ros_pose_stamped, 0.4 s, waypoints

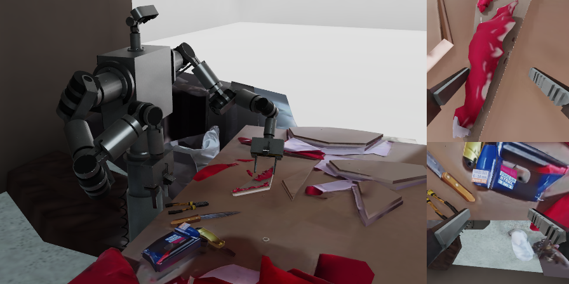R 309 -436 157, 4 2 -100, -2 -100 -3, 78. L 506 202 26, 7 -64 -77, -100 -9 -1, 78. Camera 949 -1675 863, -32 88 -34, 94 34 0
right_pose: {position: {x: 0.3089, y: -0.4363, z: 0.1566}, orientation: {x: -1.000, y: 0.009, z: -0.018, w: 0.012}}
right_gripper: {position: 0.0776}
left_pose: {position: {x: 0.5061, y: 0.2015, z: 0.0256}, orientation: {x: 0.694, y: -0.634, z: 0.256, w: 0.228}}
left_gripper: {position: 0.0777}

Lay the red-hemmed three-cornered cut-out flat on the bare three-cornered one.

right_pose: {position: {x: 0.3089, y: -0.4364, z: 0.1565}, orientation: {x: -1.000, y: 0.008, z: -0.017, w: 0.013}}
left_pose: {position: {x: 0.5154, y: 0.1519, z: 0.0291}, orientation: {x: 0.692, y: -0.636, z: 0.253, w: 0.230}}
